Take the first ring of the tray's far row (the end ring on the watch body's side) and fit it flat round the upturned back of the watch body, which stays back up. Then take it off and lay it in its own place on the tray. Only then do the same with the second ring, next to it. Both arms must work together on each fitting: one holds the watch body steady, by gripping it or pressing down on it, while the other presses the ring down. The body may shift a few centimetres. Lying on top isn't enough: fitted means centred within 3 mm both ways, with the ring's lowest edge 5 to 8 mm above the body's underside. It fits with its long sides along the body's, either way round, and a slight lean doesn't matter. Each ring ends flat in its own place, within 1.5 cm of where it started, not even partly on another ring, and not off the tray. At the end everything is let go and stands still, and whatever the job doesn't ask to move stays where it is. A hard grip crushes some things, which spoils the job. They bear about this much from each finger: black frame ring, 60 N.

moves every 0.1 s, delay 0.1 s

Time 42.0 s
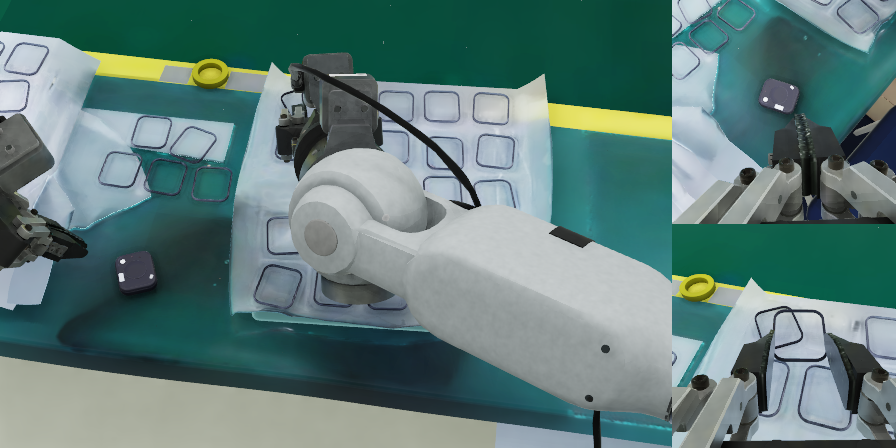C551 R501690442492554584600501509035e580643323 L450679388543583535562500422000e410596274

R515517514500503500490
R507516505
R502510502
R500507502 Le503493501
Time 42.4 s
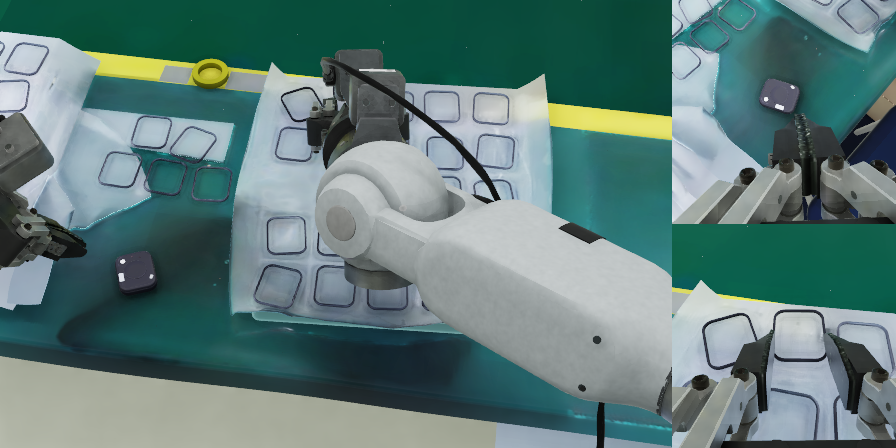C551 R505696446494554584600501507035e578644323 L450679388543583535562501422000e410595274

R500503501 Le503493501
hold
hold
hold
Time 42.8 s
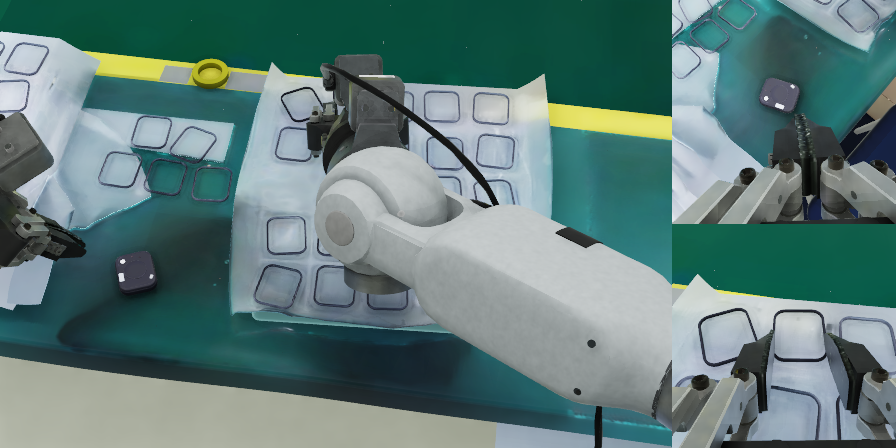C551 R505697446494554584600501507035e578645323 L450678388543584535562501422000e411594274

hold
hold
hold
hold
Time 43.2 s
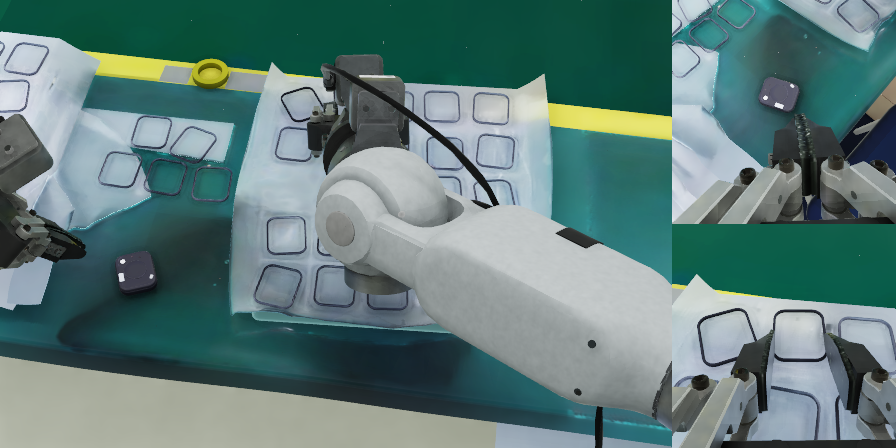C551 R505697446494554584600501507035e578645323 L450679387543583534562500422000e411594274

hold
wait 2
R500498500500501500514
R500497500500501500507
R498495500
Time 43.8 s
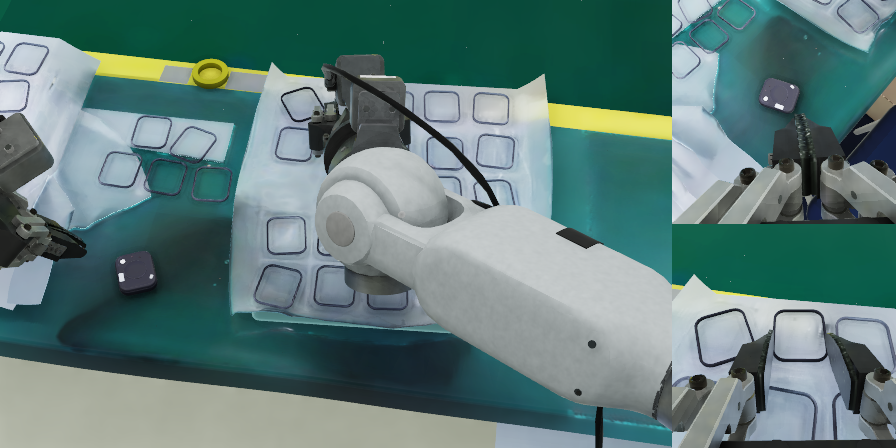C551 R506697446495554584600501506043e578645323 L450679388543583535562500422000e411594274

R498494501
R498491501
R498488501
R498487497
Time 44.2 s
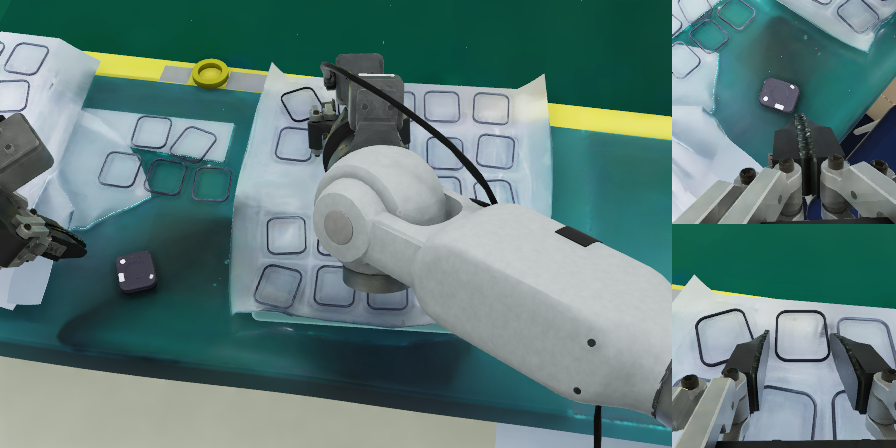C551 R505696446495554584600501506042e579645323 L450679388543583535562500422000e411594274

R499487493
R498480481
R497474471
R493470466
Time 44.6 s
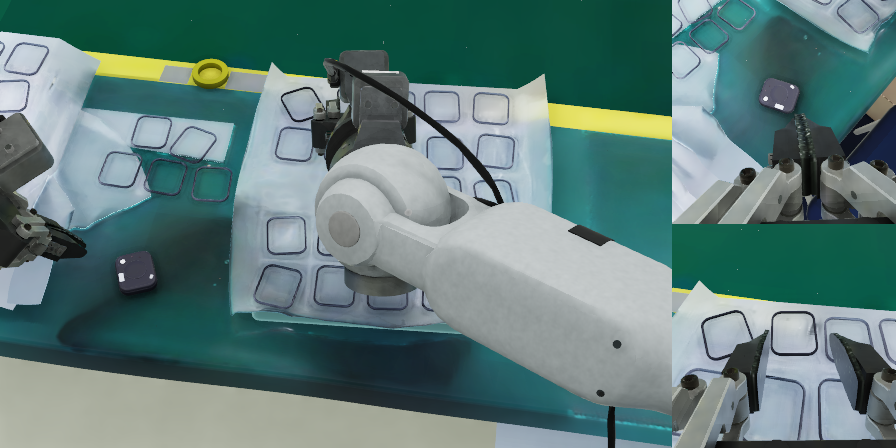C551 R507690440496554584600500504042e584644323 L450679388543583535562500422000e411594274

R491470465
R493477474
R495484483
R497491493
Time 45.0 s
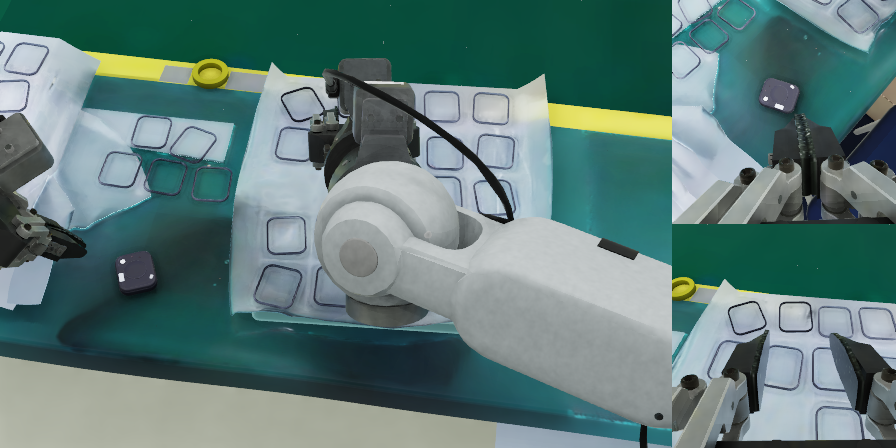C551 R506682429495554584600501505042e590643322 L450679388543583535562500422000e411594274

R497495498
R499497500
R499497500
R499497501
R499497501
R500498501
hold
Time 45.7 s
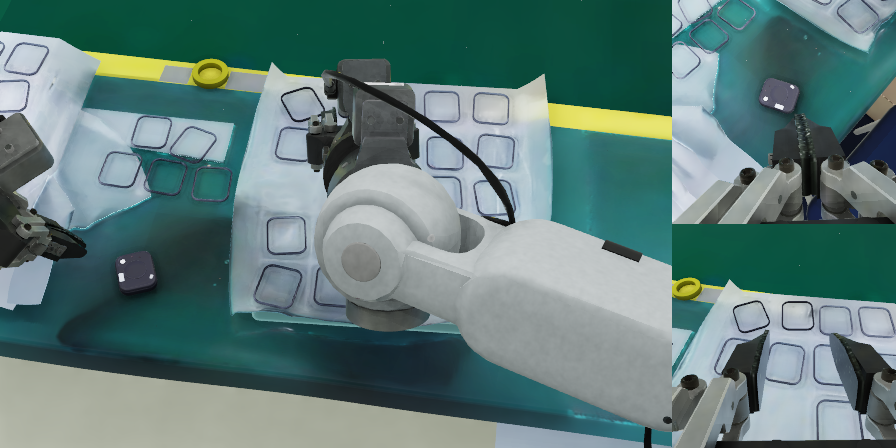C551 R506681428494554584600501506042e591643322 L450679388543583535562500422000e411594274

hold
hold
hold
hold
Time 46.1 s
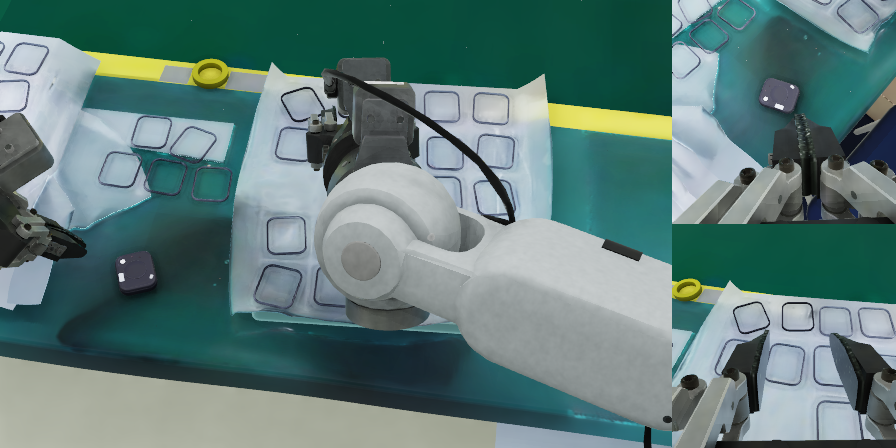C551 R506681428495554584600501506042e591643322 L450679388543583535562500422000e411594274

hold
hold
hold
hold
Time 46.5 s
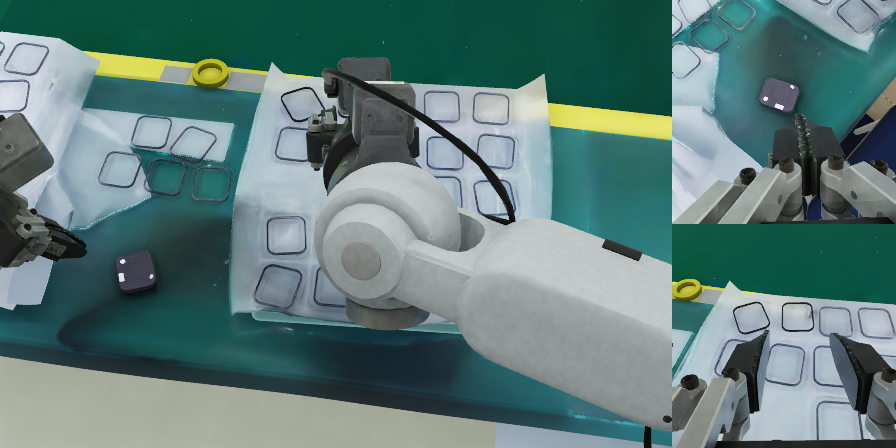C551 R506681428495554584600501506042e591643322 L450679388543583535562500422000e411594274

hold
hold
hold
hold
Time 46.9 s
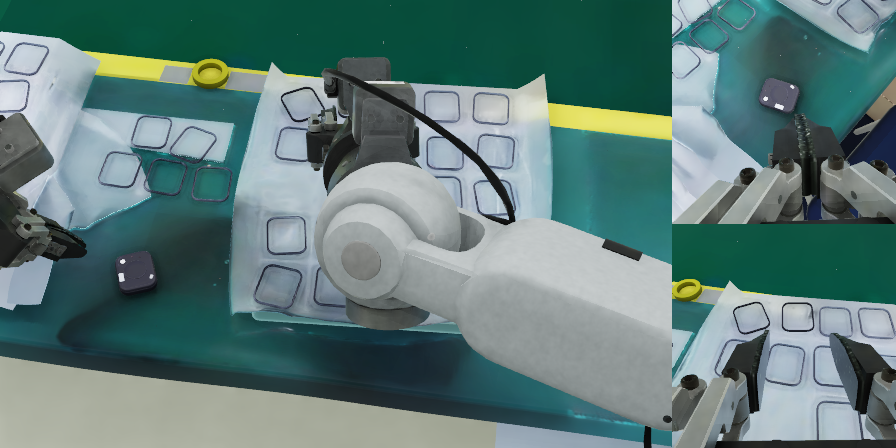C551 R506681428494554584600501506042e591643322 L450679388543583535562500422000e411594274

done
